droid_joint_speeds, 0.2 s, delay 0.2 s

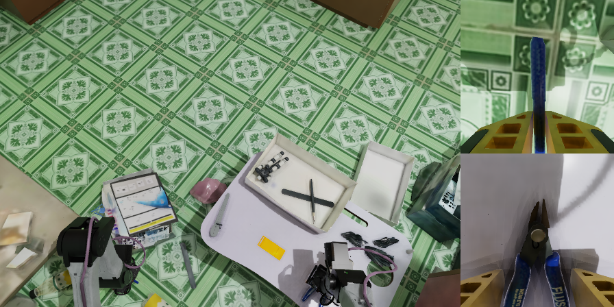R joints 7 95 49 -43 2 33, 258 -280 275, 3 -2 -100, -43 -90 1, 50. L joints 10 144 27 32 -10 -61, 187 371 60, 6 18 -98, 94 -33 0, 8. Camera 159 -15 1321, 42 7 -91, 17 -99 0

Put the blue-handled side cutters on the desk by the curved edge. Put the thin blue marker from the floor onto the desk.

[0.00, -0.01, 0.04, -0.06, 0.00, 0.00, 0.30, 0.00, 0.00, 0.00, 0.00, 0.00, 0.00, 0.95]
